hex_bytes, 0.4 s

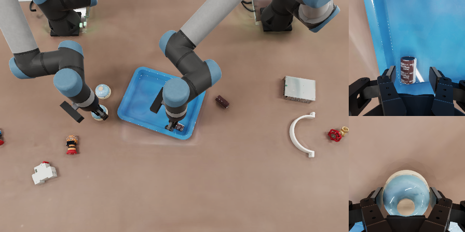R -332 903 309, 0 100 0, -76 1 65, 62. L -4 877 261, 0 100 0, 47 0 88, 48. Camera 949, -1 95 30, 100 1 0

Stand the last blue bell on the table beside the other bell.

7FE8078A3800800800BD38047FC9148077FF8086E1
